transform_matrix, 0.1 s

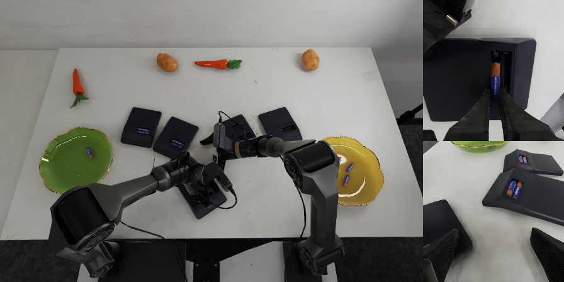R 320 20 21, 5 88 -48, 100 -6 -2, 94. L 179 28 39, -9 -10 -99, -84 -53 13, 9. Camera 5 -5 857, 41 -1 -91, -1 -100 0
right matrix: 0.045 0.998 0.049 0.320 0.474 -0.064 0.878 0.020 0.879 -0.016 -0.476 0.021; gripper: 0.094
left matrix: 0.535 -0.840 -0.090 0.179 -0.844 -0.526 -0.105 0.028 0.041 0.132 -0.990 0.039; gripper: 0.009

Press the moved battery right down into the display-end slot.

right matrix: 0.048 0.998 0.049 0.319 0.496 -0.067 0.866 0.015 0.867 -0.018 -0.498 0.012
left matrix: 0.522 -0.850 -0.076 0.179 -0.853 -0.516 -0.078 0.028 0.027 0.105 -0.994 0.051; gripper: 0.000
